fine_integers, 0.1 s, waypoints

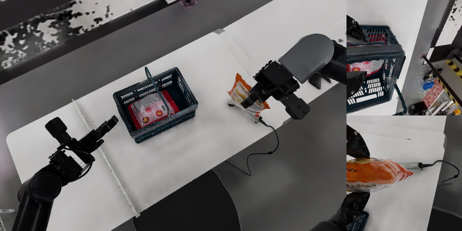R 361 -410 267, 16 -13 -98, -19 97 -16, 56. L 575 72 213, 43 -67 -61, -20 -73 66, 47. Camera 225 17 1068, 27 -17 -95, -54 -84 0
36103,-41010,26681,-3035,29729,-2185,5583,57513,7201,21311,22986,-253,6292,4715

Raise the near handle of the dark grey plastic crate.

37321,-46534,26681,-4399,28989,-4618,5064,59536,6489,21494,22571,1731,6380,4698
